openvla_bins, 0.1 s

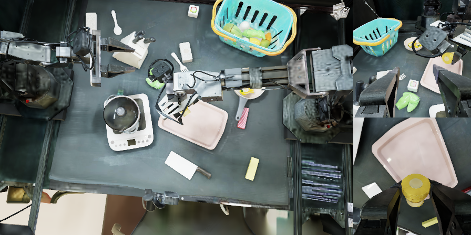R 20 -28 859, 4 21 98, 80 -60 10, 33. L -128 -163 770, 97 0 23, 5 98 -19, 51. Camera 953, 1 -21 -98

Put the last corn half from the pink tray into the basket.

129 126 127 128 127 128 0 129 127 128 127 127 128 180
